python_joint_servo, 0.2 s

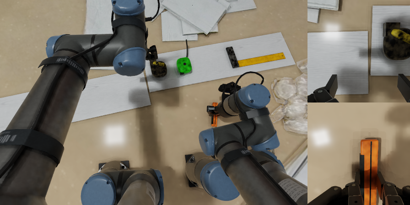R joints -83 -71 -155 -44 90 20, 244 -302 22, 0 0 -100, -23 -97 0, 26. L joints -93 -92 -112 -65 90 -11, 462 37 166, 0 0 -100, 11 -99 0, 87. Camera 146 8 761, 24 -2 -97, -10 -100 0
right.servo_j([-1.444, -1.236, -2.713, -0.765, 1.573, 0.348])
right.gripper.move(0.026)
left.servo_j([-1.628, -1.608, -1.961, -1.143, 1.571, -0.190])
left.gripper.move(0.087)

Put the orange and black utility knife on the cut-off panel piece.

right.servo_j([-1.444, -1.152, -2.667, -0.896, 1.574, 0.347])
right.gripper.move(0.000)
left.servo_j([-1.578, -1.573, -1.984, -1.152, 1.571, -0.139])
left.gripper.move(0.088)
